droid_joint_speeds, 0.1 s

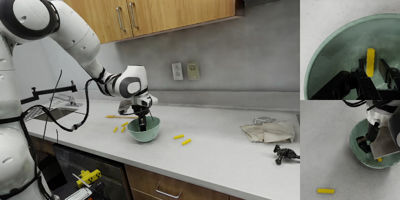R joints 0 11 15 -134 1 141 46, 482 142 31, -8 4 -100, 51 86 0, 30. Camera 118 -556 467, 50 80 -32, 80 -57 -17

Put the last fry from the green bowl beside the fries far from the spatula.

[0.01, 0.05, -0.01, -0.02, -0.02, 0.06, 0.02, 0.65]
